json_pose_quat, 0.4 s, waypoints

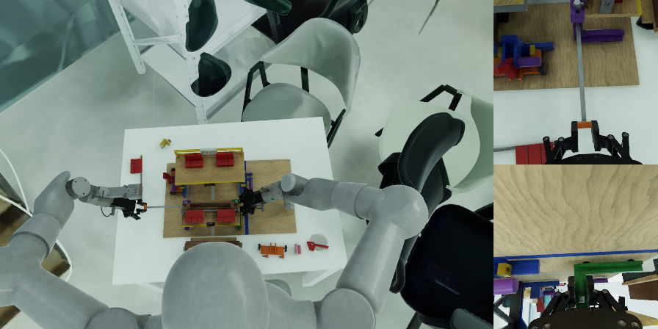R 401 -28 40, 1 70 -71, -100 2 0, 15. L 414 307 59, 0 -57 -82, -100 2 -2, 17. Camera 18 -35 1278, 40 -2 -92, -7 -100 -1
{"right": {"position": [0.401, -0.028, 0.040], "rotation": [0.270, -0.646, 0.661, 0.268], "gripper": 0.015}, "left": {"position": [0.414, 0.307, 0.059], "rotation": [0.208, 0.666, -0.684, 0.214], "gripper": 0.017}}

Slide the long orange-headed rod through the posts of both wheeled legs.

{"right": {"rotation": [0.270, -0.646, 0.662, 0.268], "gripper": 0.000}, "left": {"position": [0.412, 0.257, 0.059], "rotation": [0.210, 0.663, -0.686, 0.214], "gripper": 0.000}}
